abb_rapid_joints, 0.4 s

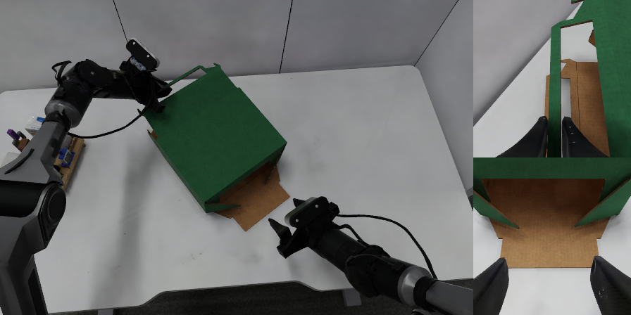R joints 37 78 -16 5 -22 -6, 249 -128 105, 67 47 -58, 58 -81 0, 60. L joints -5 129 -111 -40 48 68, 551 125 150, 44 -54 -72, -82 -57 -6, 9. Camera 12 -15 845, 45 -2 -89, -5 -100 0
T_ROB_R: MoveAbsJ [36.7,77.8,-15.5,5.4,-21.5,-6.1], vmax, fine, tool0;
T_ROB_R: g_MoveTo 60.5;
T_ROB_L: MoveAbsJ [-5.0,128.6,-110.6,-39.6,48.0,68.4], vmax, fine, tool0;
T_ROB_L: g_MoveTo 9.2;

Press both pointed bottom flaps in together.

T_ROB_R: g_MoveTo 59.9;
T_ROB_L: MoveAbsJ [-10.5,117.1,-102.0,-31.1,42.2,62.8], vmax, fine, tool0;
T_ROB_L: g_MoveTo 0.0;
